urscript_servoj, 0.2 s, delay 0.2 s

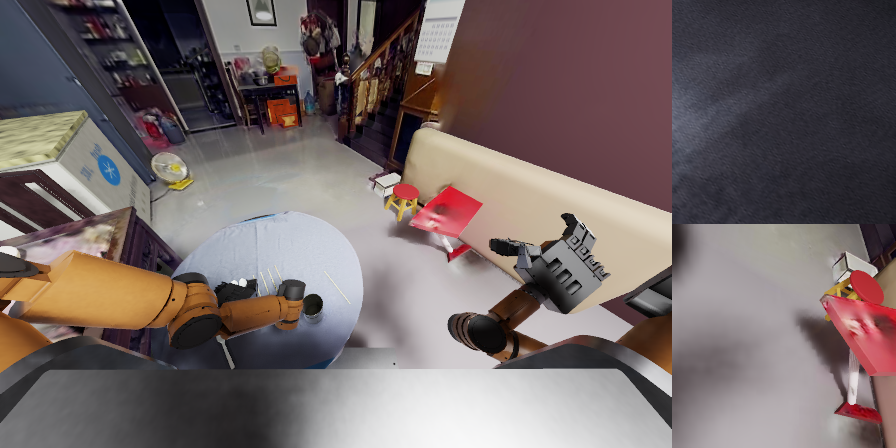R joints 86 -96 52 94 -117 -120 -71, 449 -543 361, 79 1 -62, 0 100 2, 150, tips -94 -46 167, -184 -207 115, -160 -231 111, -37 -90 43, -19 -109 35. L joints -113 -111 -73 26 72 -117 60, 406 426 7, -1 12 -99, -31 94 12, 0, tips -100 87 135, -89 101 132, -44 75 94, -37 91 43, -18 109 35. Torso joints 436. Base. Camera 95 -1 805, 71 0 -71, 0 -100 0
servoj([1.5085, -1.6776, 0.9132, 1.6487, -2.0388, -2.0935, -1.2376]) # right
rq_move(0) # right
set_thumb([-0.094, -0.046, 0.167]) # right
set_index([-0.184, -0.207, 0.115]) # right
set_middle([-0.160, -0.231, 0.111]) # right
set_ring([-0.037, -0.090, 0.043]) # right
set_little([-0.019, -0.109, 0.035]) # right
servoj([-1.9789, -1.9450, -1.2679, 0.4489, 1.2597, -2.0406, 1.0402]) # left
rq_move(255) # left
set_thumb([-0.100, 0.087, 0.135]) # left
set_index([-0.089, 0.101, 0.132]) # left
set_middle([-0.044, 0.075, 0.094]) # left
set_ring([-0.037, 0.091, 0.043]) # left
set_little([-0.018, 0.109, 0.035]) # left
set_torso([0.436])
set_base([0.000, 0.000, 0.0000])

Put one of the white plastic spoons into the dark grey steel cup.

servoj([1.5089, -1.6775, 0.9132, 1.6522, -2.0408, -2.0916, -1.2420]) # right
set_index([-0.184, -0.207, 0.116]) # right
set_middle([-0.160, -0.231, 0.112]) # right
set_ring([-0.037, -0.091, 0.042]) # right
servoj([-1.8450, -1.8081, -0.9424, 1.0662, 1.2721, -2.3168, 1.5076]) # left
set_middle([-0.044, 0.075, 0.093]) # left
set_ring([-0.037, 0.091, 0.042]) # left
set_little([-0.019, 0.109, 0.035]) # left
set_base([0.000, 0.000, -0.0004])
